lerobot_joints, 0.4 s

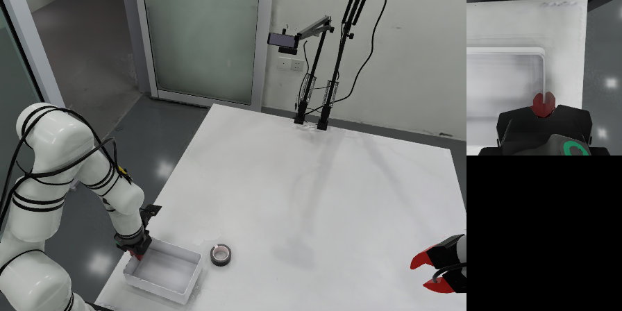R joints -17 31 130 1 20 73, 190 -57 66, 1 -1 -100, 2 100 -1, 2. Camera -168 -396 805, 70 21 -68, 31 -95 3
{"j1.pos": -17.3, "j2.pos": 31.1, "j3.pos": 129.9, "j4.pos": 1.2, "j5.pos": 19.5, "j6.pos": 72.6, "grip.pos": 3}

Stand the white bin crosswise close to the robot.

{"j1.pos": -17.1, "j2.pos": 36.1, "j3.pos": 130.3, "j4.pos": 1.7, "j5.pos": 14.3, "j6.pos": 72.0, "grip.pos": 0}
